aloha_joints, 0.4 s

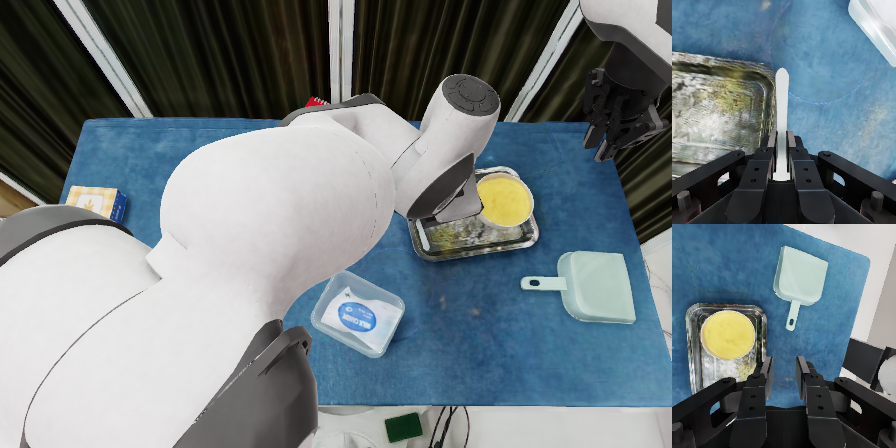R joints -11 14 10 -95 -8 93 28, 560 -298 325, -27 -9 -96, -91 -29 28, 22. L joints -25 28 -8 -110 7 136 77, 529 -79 111, 0 2 -100, -37 93 2, 8. Camera 181 35 842, 39 4 -92, 10 -100 0
[-0.429, 0.481, -0.138, -1.920, 0.119, 2.379, 1.342, 0.09, -0.194, 0.237, 0.172, -1.663, -0.133, 1.625, 0.480, 0.26]

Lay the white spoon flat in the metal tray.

[-0.460, 0.721, -0.159, -1.655, 0.151, 2.355, 1.422, 0.00, -0.194, 0.237, 0.172, -1.663, -0.133, 1.625, 0.480, 0.26]
